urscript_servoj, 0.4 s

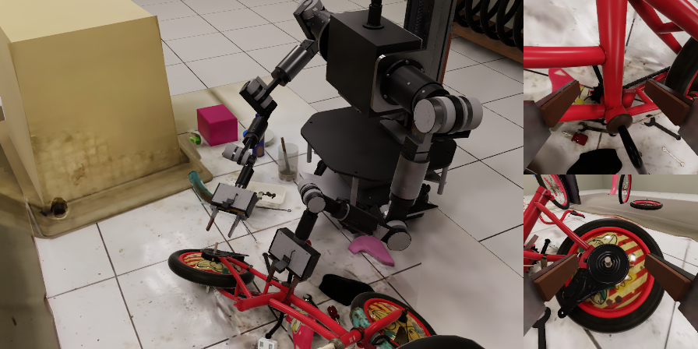R joints 148 -107 -158 -39 30 19 19, 612 176 189, 63 66 -41, 72 -69 0, 74. L joints -97 -90 105 -116 8 102 -35, 516 479 183, 39 7 -92, 39 -92 9, 74. Camera 952 1539 1373, -28 -78 -56, -94 34 0
servoj([2.5898, -1.8691, -2.7619, -0.6817, 0.5239, 0.3359, 0.3304]) # right
rq_move(0) # right
servoj([-1.6981, -1.5745, 1.8270, -2.0291, 0.1454, 1.7762, -0.6171]) # left
rq_move(0) # left

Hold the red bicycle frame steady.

servoj([-1.6760, -1.5846, 1.8329, -2.0164, 0.1696, 1.7392, -0.6357]) # left
rq_move(41) # left
